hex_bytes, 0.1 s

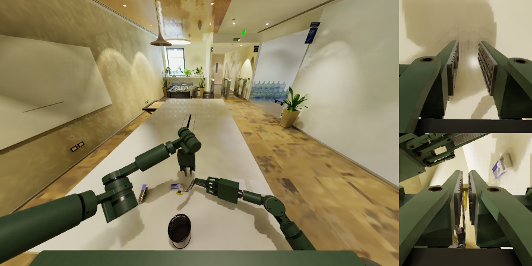R -10 549 384, -91 14 39, 3 96 -27, 6. L -70 604 477, 0 99 14, 100 0 1, 22. Base. Camera 646, 0 52 85, 100 0 0

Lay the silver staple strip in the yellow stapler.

800800800800800800FFF800800800800800800BB07F77C0800
